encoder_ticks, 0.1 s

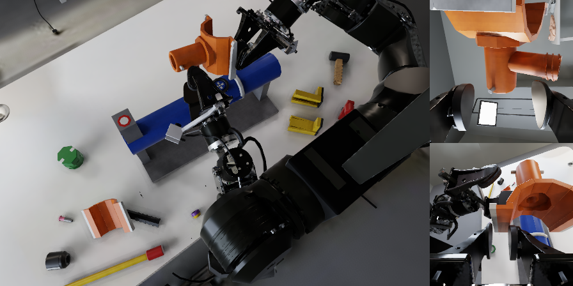R joints 54 46 -37 107 -73 -24 75, 278 -48 349, -9 80 -59, 96 -9 -28, 23. L joints 9 2 28 134 -67 26 -4, 294 50 348, 96 -14 22, 24 11 -97, 65. Camera -6 206 852, 30 -21 -93, -58 -82 0
2664,2567,1630,3268,1216,1775,2903,23,2150,2075,2365,3578,1285,2346,2001,65

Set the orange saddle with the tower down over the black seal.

2663,2567,1630,3269,1217,1779,2900,11,2150,2075,2365,3578,1286,2347,2001,64
